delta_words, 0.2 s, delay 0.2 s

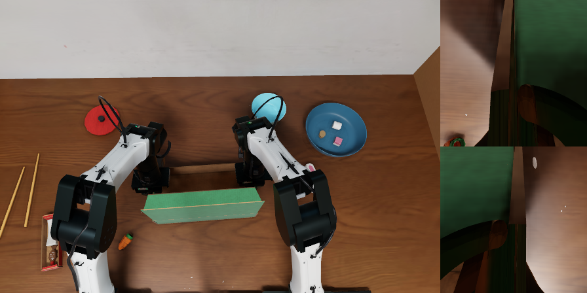R 106 853 242, 5 94 -33, 100 -3 7, 9. L -184 861 222, 4 94 -35, 100 -2 7, 9. Camera 896, 1 91 41, 100 -1 0

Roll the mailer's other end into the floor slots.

R left 8 down 5 tipnear 1 cw 1 tipleft 2 close 9 L left 5 down 2 away 6 cw 1 tipleft 1 close 9
